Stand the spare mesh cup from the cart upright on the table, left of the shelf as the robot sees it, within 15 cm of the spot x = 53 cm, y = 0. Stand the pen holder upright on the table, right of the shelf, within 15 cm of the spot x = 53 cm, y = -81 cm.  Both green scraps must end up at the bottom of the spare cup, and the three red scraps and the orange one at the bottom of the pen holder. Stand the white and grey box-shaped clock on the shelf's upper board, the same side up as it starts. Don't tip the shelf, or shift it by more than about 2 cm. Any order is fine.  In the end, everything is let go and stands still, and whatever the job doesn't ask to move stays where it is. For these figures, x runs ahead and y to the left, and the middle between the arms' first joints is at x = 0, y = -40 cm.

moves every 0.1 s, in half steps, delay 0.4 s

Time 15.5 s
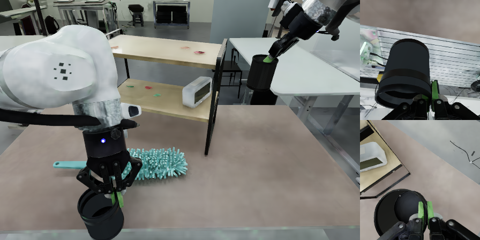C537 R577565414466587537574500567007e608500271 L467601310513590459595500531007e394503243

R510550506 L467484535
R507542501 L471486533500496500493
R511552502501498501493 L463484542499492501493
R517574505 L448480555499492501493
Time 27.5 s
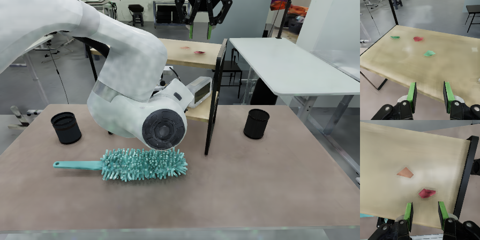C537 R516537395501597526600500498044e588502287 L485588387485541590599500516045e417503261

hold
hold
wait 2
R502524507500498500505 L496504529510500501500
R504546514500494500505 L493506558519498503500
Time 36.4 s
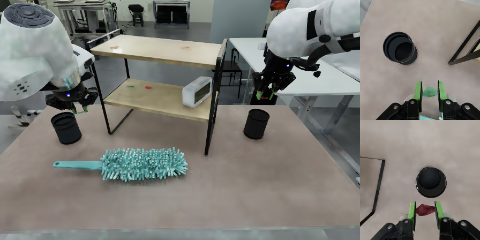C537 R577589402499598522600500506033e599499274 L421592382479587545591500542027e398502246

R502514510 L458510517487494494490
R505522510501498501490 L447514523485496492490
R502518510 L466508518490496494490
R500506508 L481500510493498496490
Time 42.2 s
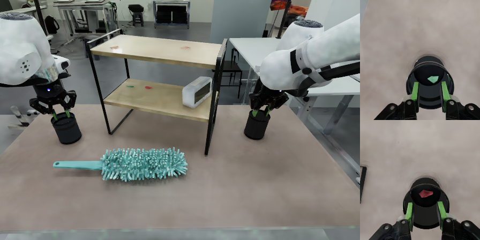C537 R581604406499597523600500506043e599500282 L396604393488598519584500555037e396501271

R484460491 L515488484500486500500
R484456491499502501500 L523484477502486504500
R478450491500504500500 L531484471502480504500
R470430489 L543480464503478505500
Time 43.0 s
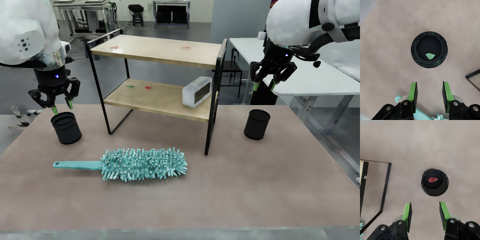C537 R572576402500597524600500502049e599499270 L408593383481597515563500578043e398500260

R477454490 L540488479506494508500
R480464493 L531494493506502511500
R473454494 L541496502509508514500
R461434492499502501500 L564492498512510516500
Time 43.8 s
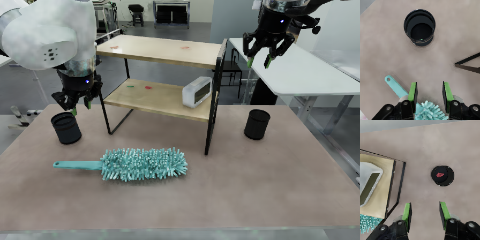C537 R561555399500597525600500499048e598499269 L428589378467590527562500579043e401501254

R474460493 L523500504508508509500
R469472499499502499500 L517500507507510507500
R453468501 L522498511509516511500
R437452495500502500500 L532498510512518513500
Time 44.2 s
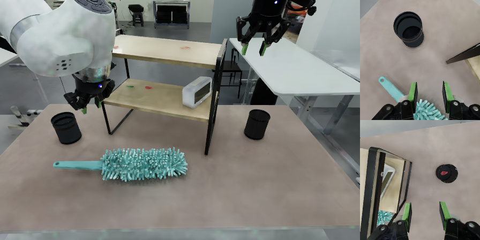C537 R554546398501597525600500497048e597499271 L434588379462585536568500573043e403501254

R466468496 L520500505507510507500
R465482501500502500500 L513500509509510505500
R445484505 L515498513509514508500
R426476501499502499500 L525498511512518511500
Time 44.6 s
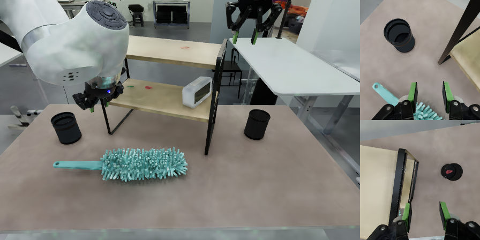C537 R545538398501597525600500495048e595500275 L440588381460580546576500565043e404501254

R457482500 L515498508507510507500
R459490504500504500500 L510500509509510505500
R444492506 L512500513510516506500
R422490506 L519500514515518508500
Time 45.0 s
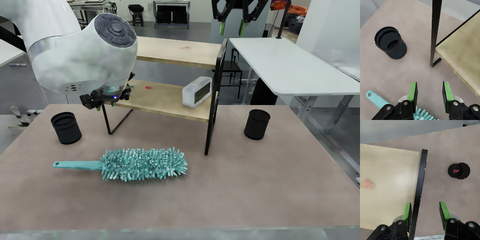C537 R534534399501597525600500494048e593500281 L444588383462574555582500557043e404501254

R455492505499502499500 L507500507509510505500
R461498508 L508496509510510504500
R445504510500504500500 L511496512513516506500
R431508514 L512500513513518506500
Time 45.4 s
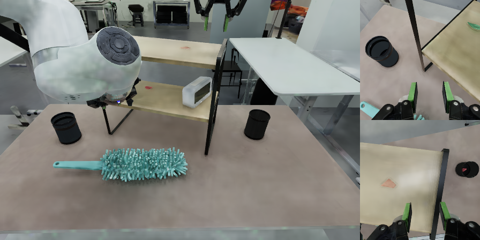C537 R522533400502597526600500492048e589502289 L447588386465568564588500548043e405501254

R457504512 L506500508509510505500
R477506511500502500500 L506496511510512504500
R481512510 L509496511513516504500
R477520514 L506500511513514504500
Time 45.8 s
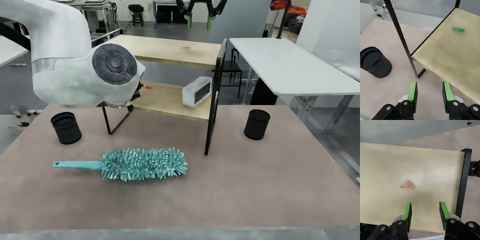C537 R511534403502597526599500489048e584506297 L450588388470562573593500538043e406501253

R482516514500502500500 L502498510510510504500
R490504505 L503498505506506502500
R496498496 L502500510507510501500
R498498496 L505498515511514502500
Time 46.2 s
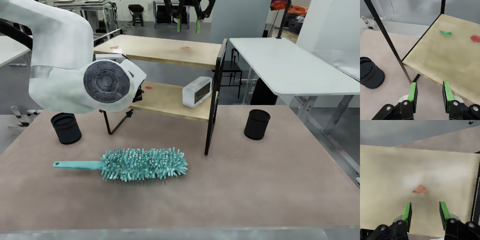C537 R507537406503597526599500488048e581509303 L452588390477555580596499528043e407502253

L505500515514516502500
L505500512510512504500
L505500512510512504500
L506498514511514502500
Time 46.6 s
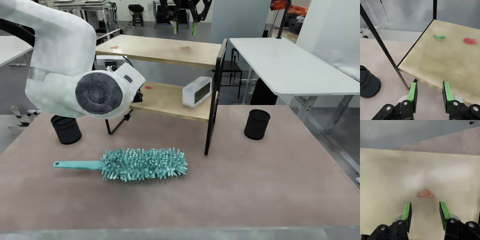C537 R506538407503597526599501487048e579510305 L454587392483550585598499520043e407502253

L506500511508510500500
L502498507
L499496504
L497498503
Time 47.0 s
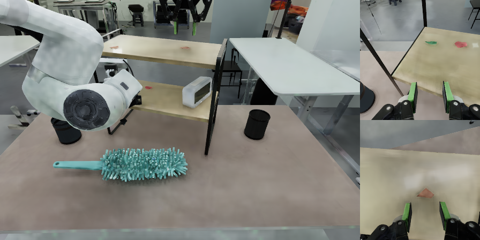C537 R506538407503597526599500487048e579510305 L455588394491543590600500510043e408501255

hold
hold
hold
hold
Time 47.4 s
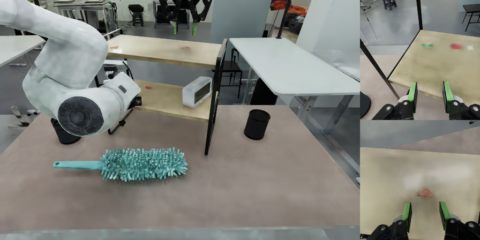C537 R506538407503597526599500487048e579510305 L455588395493542591600499508043e408501256

hold
R502522504 L497502530509498502500
R503542511 L495506560517498502500
R501536511 L501512549511500499500
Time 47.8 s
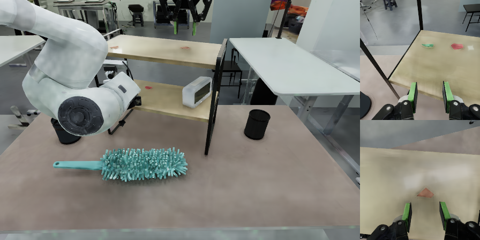C537 R506538407503597526599500487048e579510304 L455587395493542591600499508043e408501257

R500524508 L500510548510502501500
R500518503 L496496555517502502500
R500524506 L499508558517502499500
R500518506 L498516562508500500500
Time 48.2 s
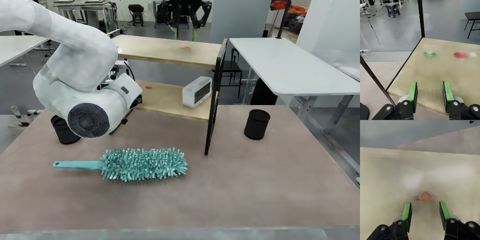C537 R506544408503597525599500487048e580509304 L454590403491535593600500510043e408501264

R500508503 L499498558507500501500
R500504500 L498498547
R499506501 L496504537
R499506501 L498500533
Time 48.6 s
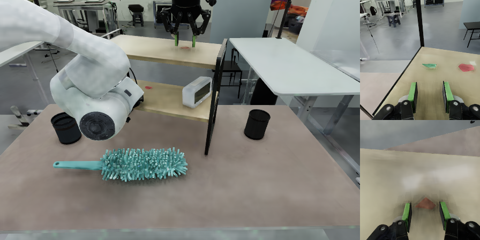C537 R506548409503597525599500487048e581509304 L453590415491526596600500509043e407502277

R499504501 L500500530
R501504501 L500504524
L500500518
R500504500 L499498513
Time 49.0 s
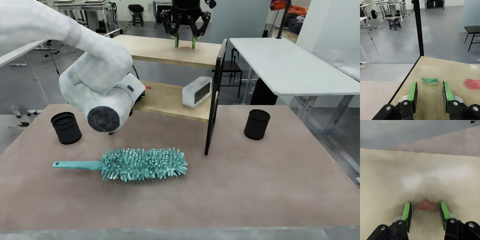C537 R506548409503597525599500487048e581509303 L453590423491524597600500510043e406504285

R499506501 L499502513
R499508501 L499506513
R499506501 L498506511
R499504501 L499506507
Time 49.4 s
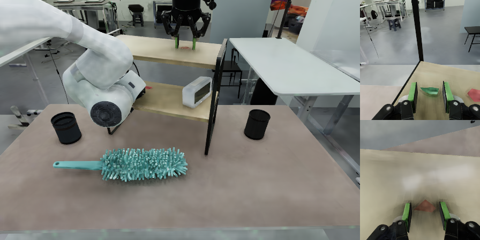C537 R507549409503597525599500487048e581509303 L452590427491524597600500510043e406505289

R499504501 L500506506
R499504501 L502506504
R499504501 L502504504
R499504501
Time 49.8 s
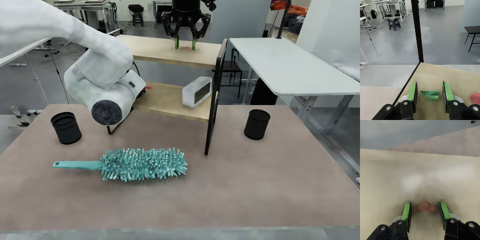C537 R506549409503597526599500487048e581509303 L452591429491525596600500509043e405505291

R499504501
R500504500
R500504500
R500504500
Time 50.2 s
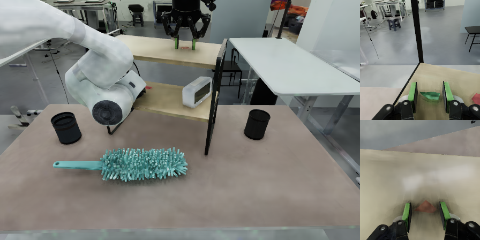C537 R506549410503597526599500487048e581509303 L452591430491524597600500509043e405505292

R500504500
R500504500
R500504500
R500504500
R500504500
R500504500
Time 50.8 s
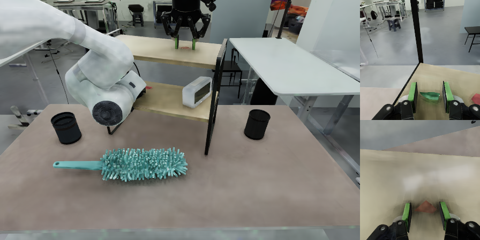C537 R506549410503597526599501487048e581509303 L452591430491524597600500509043e405505292

R500502500500500497460 L500502500500500500460
R500500500500500497460 L500500500500500500460
R501500501500500497460 L501500499500500500461
R506502500499500499464 L501500499500500500469
R506502500499500499464 L501500499500500500471
R506504500499500499464 L500500497500500500472
R506502500 L500500497500500500472
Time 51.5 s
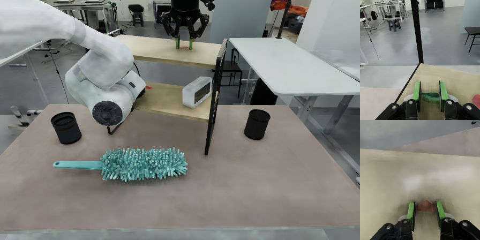C537 R506549410503596526599500487036e581509303 L452591430491524597600500509029e405505292

R506502500
R506502500
R506502500
R506502500
R506502500
R506502500
R506502500
R506502500
R506502500
R506502500
R506478500 L500496494
R507452501 L499490489
R525434499 L502490467
R544440493499498499490 L503490452
R548456492 L504490450
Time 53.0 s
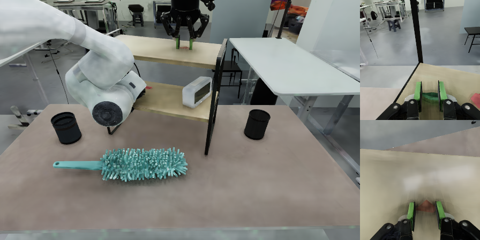C537 R506547410503597526599500487036e581509303 L452591429491524597600500509028e406505289

R552470490500496500490 L503490452500500500490
R560480487 L504488453497500500490
R571484486 L505486446496500499490
R541488491 L502486467
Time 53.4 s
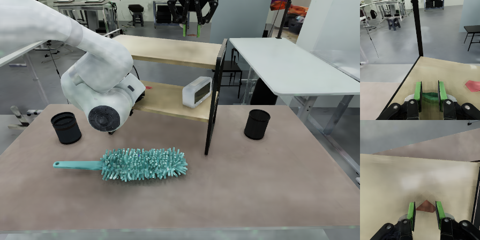C537 R515537409503597525599500488036e583507301 L453591419491525596600500509028e407503282

R536496492499498501490 L502484464493500502490
R551502491 L504488450486500501490
R576498490500496500490 L506476430484500499490
R546494487 L503480452492498500490
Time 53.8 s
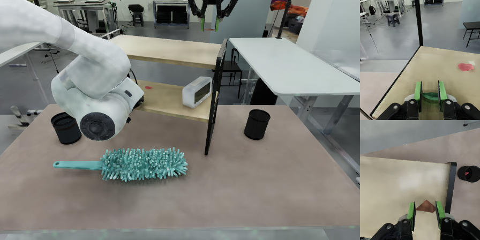C537 R526534407503597525599500489036e588504295 L454590410492527596600499509028e407501272

R536508489 L491488468487494499490
R551518494 L483494468480492498490
R572520492501498501490 L479484454477494498490
R541506491 L490482469490496502490
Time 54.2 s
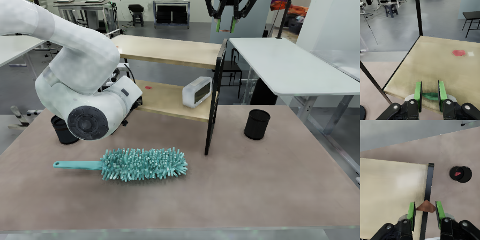C537 R537535405503597524600499491036e592502288 L455588398492537593600500509028e408501261

R528520493 L478492483489494501490
R537536495500496500490 L464500489483490498490
R555548495 L450494484476490497490
R532520494 L474488487487496499490
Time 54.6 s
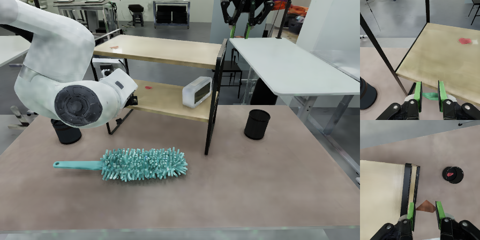C537 R548540404503597525600500491036e595500280 L451588390488550586599500514028e406502251

R521524495 L470494489489494498490
R527538497500498500490 L452498494484490497490
R544558499 L434498492479490497490
R525528499 L464492495487496499490
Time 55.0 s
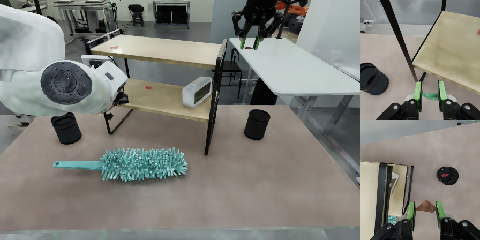C537 R556548403502597524600500492036e596500276 L444588388485560578598500520028e403502247

R520526496500496500490 L469496496487494499490
R524538497 L450500499483490495490
R538560499 L431498503478490494490
R520532502 L462494504487496496490
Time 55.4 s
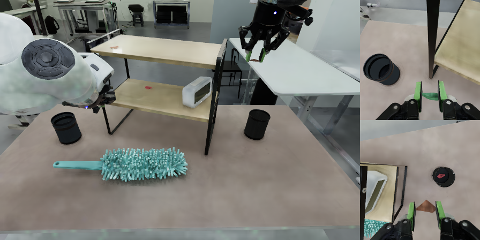C537 R562557403502597524600500493036e598499273 L434589386481569570597500526028e399502245

R514526496501496501490 L469496505489496498490
R521540497 L454502507483492495490
R534562501 L434504514478490491490
R520534502 L467498510488496495490
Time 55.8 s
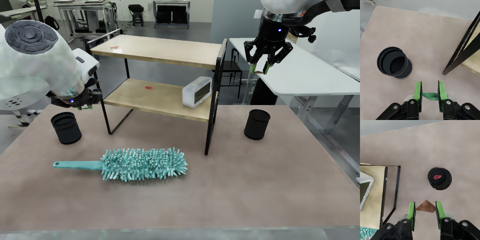C537 R568567403502597523600499494036e598499272 L423591386480578559595500532028e395502246

R514528502 L475500510489496498490
R520540502500496500490 L462508512484492494490
R529564504 L443510522478490491490
R516536506 L468502517488496495490
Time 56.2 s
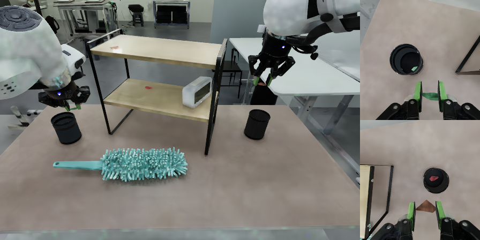C537 R573577403501597523600500495036e599499272 L413592387480585548592500538028e392502249

R510528506 L482504514488496495490
R512532505 L479510511487494494490
R516546506500498500490 L468512517485494492490
R512536508 L480506517490496494490
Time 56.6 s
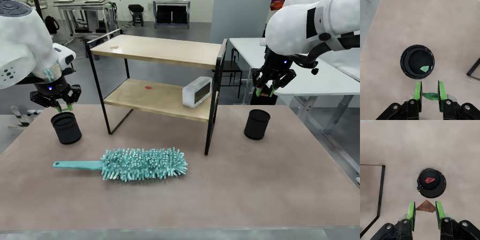C537 R577588403501597523600500496036e599499273 L405596389481591537590501544028e392501255

R506516505 L488500508493498496490
R503514505 L489502509494498498490
R505514507 L494504510494498498490
R503514508500498500490 L494502510494498498490
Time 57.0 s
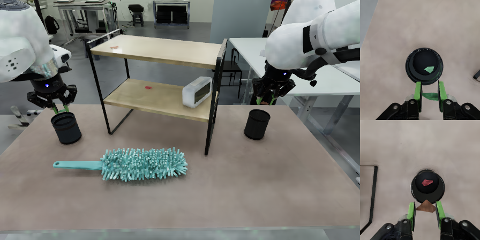C537 R580596403501597523600500497036e599499276 L400599390485595527588500548028e392500261

R505508507 L494500510
R500508506 L493500507497498497490
R500508506 L495500509497498497490
R502510507 L495500509496500499490
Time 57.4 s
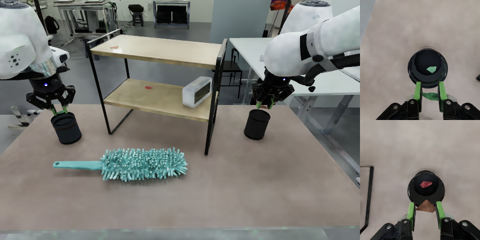C537 R581600404501597522600500497036e599500277 L398601391486596522586501551028e392500264

R503504505 L496498507
R502498504 L498496506
R499494504 L499492507
R499494504 L500492506
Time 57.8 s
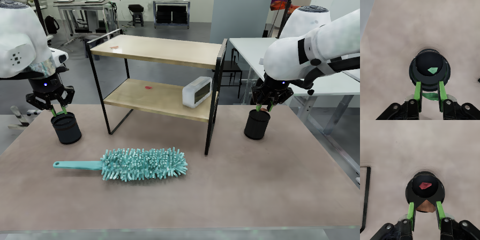C537 R581603404501597522600500497036e599500279 L397602391487597520585501552028e393500266

R497494503 L500492506
R499496501 L500496503
hold
hold
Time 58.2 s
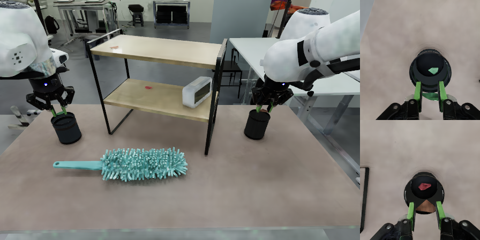C537 R582603405501597523600500497036e599500279 L397602392487597519586501552028e393500267

hold
hold
hold
R499518504500498500490 L497520503499498499490
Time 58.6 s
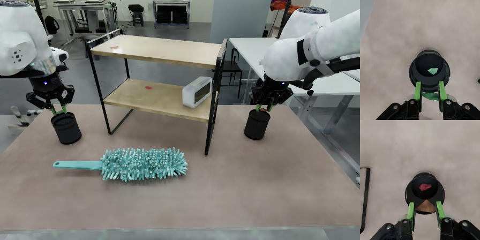C537 R581603405501597523600500498036e599500280 L397602392487597520586501552028e393500268

R498536509 L495538506498498496490
R499532510 L495532509
R499526510 L496522507
R500518506 L497518503
R499526507 L496526504
R499522507 L496522504
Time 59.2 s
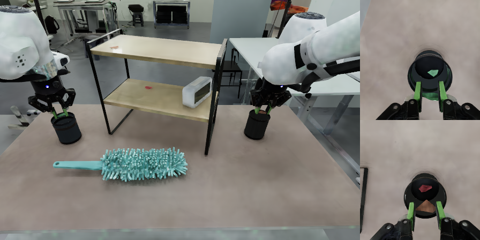C537 R581608406501597522600500499036e599500282 L396608393489598518585500552028e394501271

R499514504 L497512503
R499512504 L499510501
R499516504 L497516503
R500518506 L497516503
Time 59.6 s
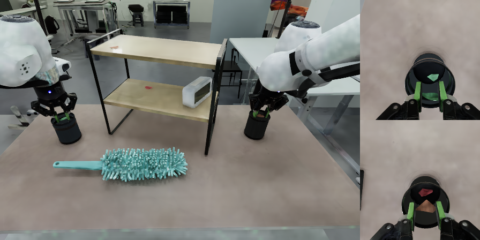C537 R581612407501597522600500499036e599501286 L396612394489598518585500552028e394501274

R500516506 L497514503
R500510503 L496508502
R500504503501500501514 L497506500500500500514
R499500501501500501507 L499502499500500500508
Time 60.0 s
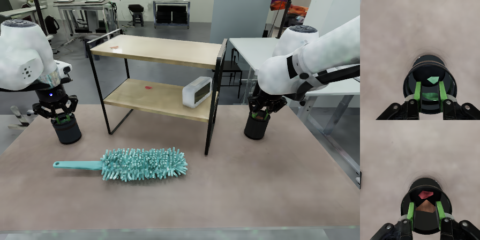C537 R581615407501597522600500499036e598501287 L396614395489598518585500552028e395501275

R500502500500500500507 L500500500501500501508
hold
hold
hold
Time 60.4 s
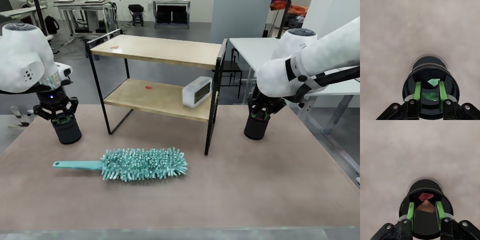C537 R581616408500597523600500499042e598501289 L395615395489598518585500552035e395501276

hold
hold
hold
hold
